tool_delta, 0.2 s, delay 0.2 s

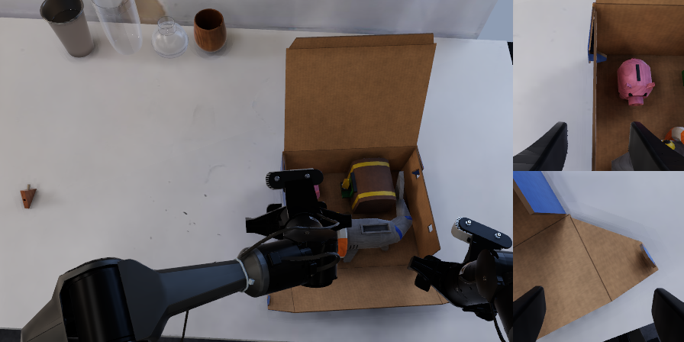R 330 775 161, 6 99 11, 89 0 -46, 73. L 75 741 288, -3 82 58, 100 -1 6, 43. Camera 857, 2 90 44, 100 -2 0

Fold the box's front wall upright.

R488494503498500515501 L506500497501502501501
